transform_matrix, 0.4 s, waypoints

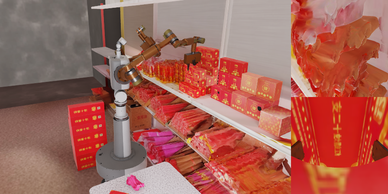R 675 -119 672, 4 20 -98, -98 -18 -8, 56. L 450 425 761, 64 0 -77, 77 -1 64, 84. Base. Camera -180 -2003 1127, 20 92 -34, 98 -22 0
right matrix: 0.197 -0.980 0.043 0.675 -0.962 -0.184 0.204 -0.119 -0.192 -0.081 -0.978 0.672; gripper: 0.056
left matrix: 0.008 0.768 0.641 0.450 1.000 -0.011 0.001 0.425 0.008 0.640 -0.768 0.761; gripper: 0.084
base: 0.000 0.000 0.000

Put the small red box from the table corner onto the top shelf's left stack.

right matrix: 0.200 -0.979 0.041 0.674 -0.961 -0.188 0.203 -0.118 -0.191 -0.080 -0.978 0.670; gripper: 0.042
left matrix: 0.008 0.768 0.640 0.450 1.000 -0.010 0.000 0.425 0.007 0.640 -0.768 0.761
